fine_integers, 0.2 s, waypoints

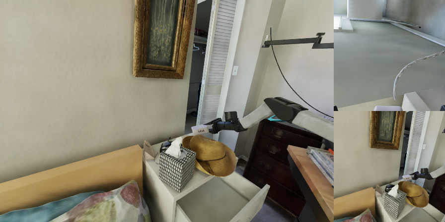R 578 -377 67, 84 -41 -36, -36 8 -93, 36. Camera 441 535 482, 42 -85 -33, -89 -46 5
57786,-37705,6700,-12466,18206,-13180,3572

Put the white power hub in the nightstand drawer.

58726,-38199,10274,-11894,17165,-14137,0
